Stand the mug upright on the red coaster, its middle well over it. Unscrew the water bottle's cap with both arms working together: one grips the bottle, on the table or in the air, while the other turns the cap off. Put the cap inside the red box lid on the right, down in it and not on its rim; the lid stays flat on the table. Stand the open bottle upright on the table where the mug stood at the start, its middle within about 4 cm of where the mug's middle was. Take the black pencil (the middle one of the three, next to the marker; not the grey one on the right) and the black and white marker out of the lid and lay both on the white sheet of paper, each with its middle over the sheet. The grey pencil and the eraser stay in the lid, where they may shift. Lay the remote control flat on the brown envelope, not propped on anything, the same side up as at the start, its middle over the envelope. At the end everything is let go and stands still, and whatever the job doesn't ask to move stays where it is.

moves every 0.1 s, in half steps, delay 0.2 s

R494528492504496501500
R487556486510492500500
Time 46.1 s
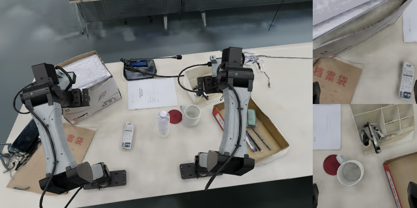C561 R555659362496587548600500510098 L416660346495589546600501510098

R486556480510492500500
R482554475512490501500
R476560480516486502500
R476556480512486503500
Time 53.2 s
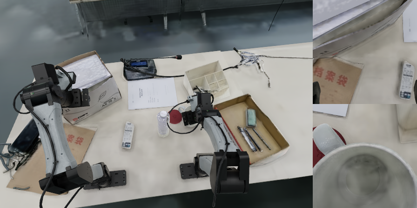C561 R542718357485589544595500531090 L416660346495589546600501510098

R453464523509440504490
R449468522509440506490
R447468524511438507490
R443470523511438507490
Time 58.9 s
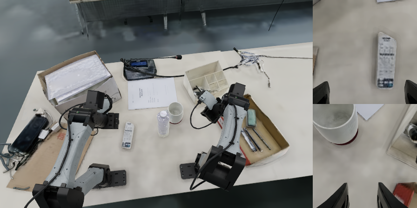C561 R555697351466586538565492576033 L445695335507595532600494495079

R582514475487516486500 L540554479
R583516473486516488500 L543554478497502497500
R585516472486516488500 L543556478497502497500
R581516471486516488500 L540554479497502497500
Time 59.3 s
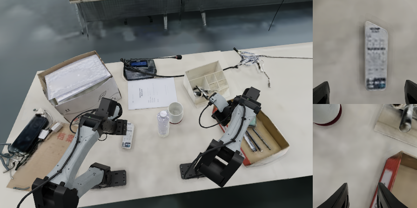C561 R568698348474589538572491568033 L452705332510595529599492492079

R580516468486516488500 L524534485
R582518467486516490500 L508516492
R579518466486516490500 L500504498
R579522464486516490500
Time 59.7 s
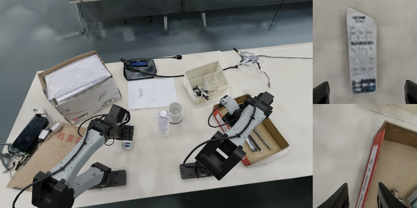C561 R581700344483591536579491561033 L458712328512596527599490489079

R581522464488518489500
R580522466488516491500
R578528462486516490500
R574534461486516490500
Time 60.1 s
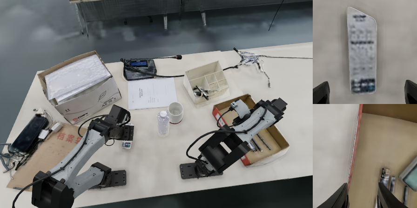C561 R593702339490594534584490553033 L458713328512596527599490491079

R568534459488516491500
R545528468489512495500
R531532468488510497500
R524534471490508498500
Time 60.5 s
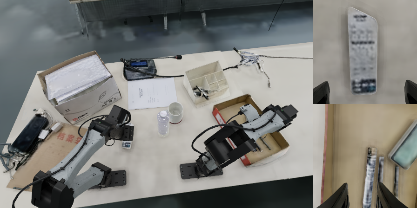C561 R604706334498595531588487545033 L458713328511596527599491491079

R518540467490508500500
R508544467489508503500
R503544472488506505500
R502540474488506505500
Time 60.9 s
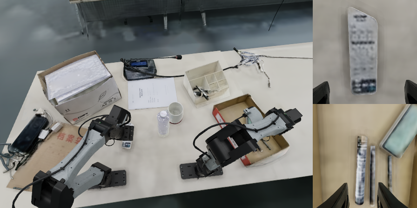C561 R610708332504595530589483542033 L458713328511596527599491491079

R502538474490506506500
R502536474491506504500
R500536475491506504500
R498534477490504506500
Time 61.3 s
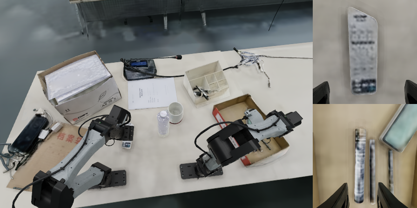C561 R612711330506596529590483540033 L458713328511596527599491491079

R495530480490504506500
R494528482492504506500
R492526484492504506500
R491526485492502508500
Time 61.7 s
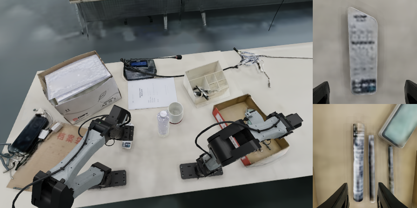C561 R613712329507596528590482539033 L458713328511596527599491491079

R491524485492502506500
R491524485492502506500
R493518488495502505500
R498510491
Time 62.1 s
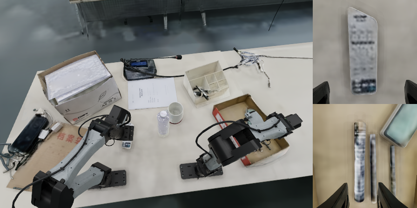C561 R612713328506596527591484539033 L458713328511596527599491491079

R499506496
hold
hold
hold
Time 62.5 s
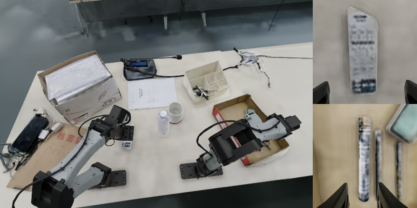C561 R612715327505597525591486538033 L458713328511596527599491491079

hold
R504522507493502502500 L503526511491500504500
R509544513484502504500 L505552520482500508500
R507558512480504507500 L502574515474502512500
R504554509480506507500 L500570510474502512500
R505540505483508504500 L499556506479502509500
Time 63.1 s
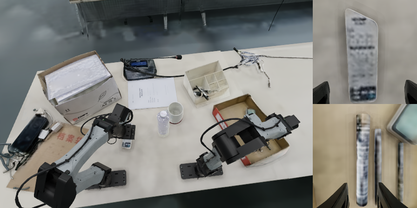C561 R613720327503598521591489539033 L459718331509597523599493491079

R501534502485508502500 L498546501484502508500
R501526502487508501500 L498538501486502505500
R500524502489506501500 L496534499488502505500
R498520501489506501500 L495530497488502505500
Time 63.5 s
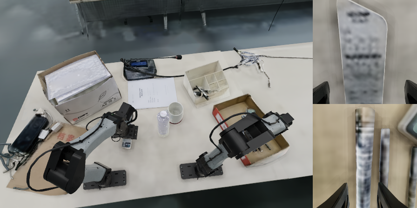C561 R614727328501599512592495539033 L460727332504599512600497491079

R498518501491506502500 L495528497489502503500
R498516501493504502500 L495526497489502503500
R498514501493504502500 L495524497489502503500
R497514503493504502500 L497524497491502504500
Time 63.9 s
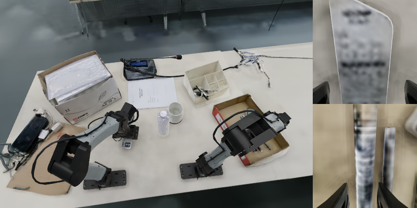C561 R614731328500600507593497538033 L460730332503600508600498491079

R499512506494504500500 L496522499491500502500
R500508506 L496516499493500502500
R500502506 L497512497493500502500
R501500504 L496508499
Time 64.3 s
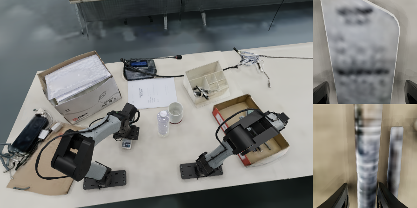C561 R614733328498600504593500537033 L459733331501600505600499490079

R500500506 L496506499
R499500506 L498506501
R499498506 L498506501
R501498504 L498504501
